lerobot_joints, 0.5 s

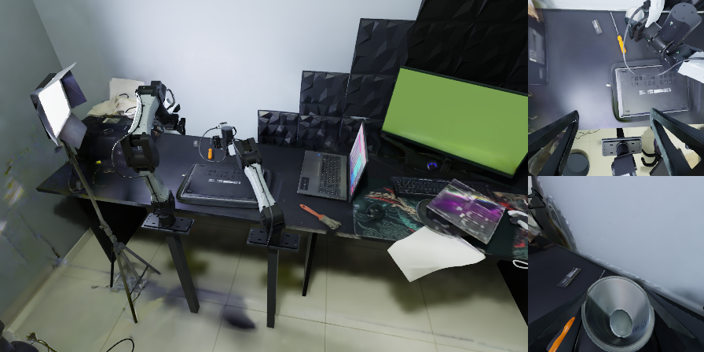R joints 34 155 119 23 0 0, 604 175 78, 81 54 -23, 56 -83 1, 69. L joints 12 78 97 -85 7 11, 272 271 297, 43 -3 -90, 0 -100 3, 98. Camera -744 -327 959, 76 14 -64, 18 -98 0
{"right_j1.pos": 33.6, "right_j2.pos": 154.8, "right_j3.pos": 118.5, "right_j4.pos": 23.0, "right_j5.pos": -0.1, "right_j6.pos": -0.4, "right_grip.pos": 71, "left_j1.pos": 12.4, "left_j2.pos": 77.8, "left_j3.pos": 97.3, "left_j4.pos": -85.0, "left_j5.pos": 6.9, "left_j6.pos": 10.7, "left_grip.pos": 100}

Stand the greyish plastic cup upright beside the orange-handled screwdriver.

{"right_j1.pos": 33.6, "right_j2.pos": 155.0, "right_j3.pos": 118.7, "right_j4.pos": 23.2, "right_j5.pos": 0.0, "right_j6.pos": -0.2, "right_grip.pos": 92, "left_j1.pos": 12.4, "left_j2.pos": 77.8, "left_j3.pos": 97.3, "left_j4.pos": -85.0, "left_j5.pos": 6.9, "left_j6.pos": 10.7, "left_grip.pos": 100}
